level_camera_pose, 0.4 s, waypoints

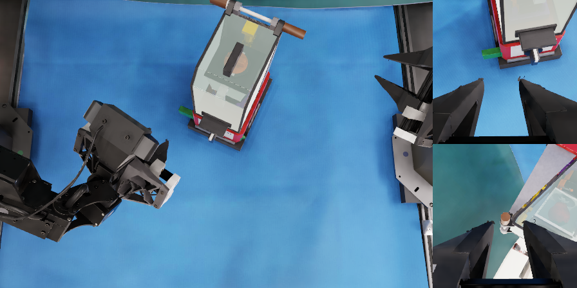R 251 500 223, -52 61 60, -33 50 -80, 24. L -88 578 139, 39 68 62, 83 3 -55, 28. Camera 790, 1 97 22, 100 -1 0
R563625306448561560467550420024 L478644285539568562583503445028

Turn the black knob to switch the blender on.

R563625306448561560467550420025 L496681287534562571591498458030
